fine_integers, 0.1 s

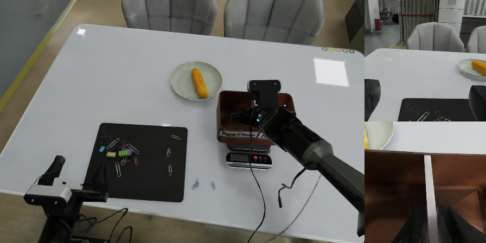R 425 -103 146, 67 4 -74, 17 -98 9, 7. L 181 309 180, 100 8 -3, 8 -100 -3, 83. Camera 4 35 733, 52 9 -85, 18 -98 0
42490,-10319,14563,28910,2955,11179,723,18141,30913,18006,-22037,-628,-21275,8300

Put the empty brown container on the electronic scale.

42498,-10318,14007,28971,2930,11000,0,18141,30912,18009,-22036,-631,-21280,8300
